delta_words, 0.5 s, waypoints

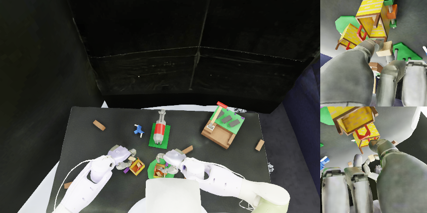R 12 1155 282, -50 86 -10, 28 5 -96, 27, tips -40 -85 194, -37 -117 193, -18 -81 94, 4 -77 91, 19 -89 78. L -140 1178 319, 32 95 3, 25 -12 96, 15, tips -39 89 191, -39 113 191, -19 77 97, 5 76 97, 19 85 80. Camera 1285, 1 88 48, 100 -1 0

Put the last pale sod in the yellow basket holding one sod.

R right 0 tipaway 0 open 2t500500500i500501500 L right 12 down 9 near 35 tipnear 1 cw 7 close 15t500500500
